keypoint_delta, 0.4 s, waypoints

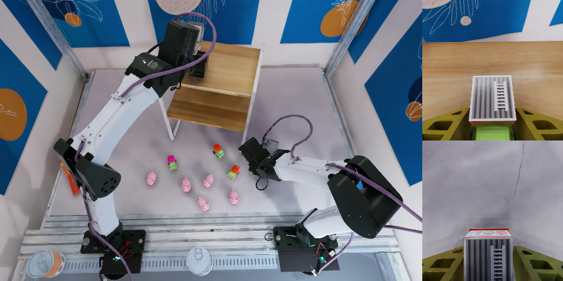R 184 825 368, 16 87 47, 95 -1 -31, 31. L -51 485 561, 21 52 83, 97 0 -25, 31. Camera 850, -1 87 50, 100 1 0

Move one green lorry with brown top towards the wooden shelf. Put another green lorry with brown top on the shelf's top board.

R500499499469500509530500489 L499498497532501493468500509
